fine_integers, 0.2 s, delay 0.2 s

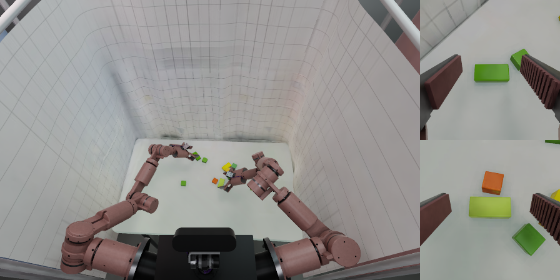R 446 -77 46, 20 59 -78, 95 -31 1, 81. L 628 88 70, 40 -56 -73, -82 -57 0, 66. Camera -132 -23 1340, 55 1 -83, 0 -100 -1
44600,-7689,4575,-21427,-15692,-7524,8140,62833,8753,7038,23418,-12209,9342,6581

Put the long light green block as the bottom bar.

44545,-7764,4486,-21497,-15615,-7560,7282,62841,8772,7041,23418,-12203,9352,6678
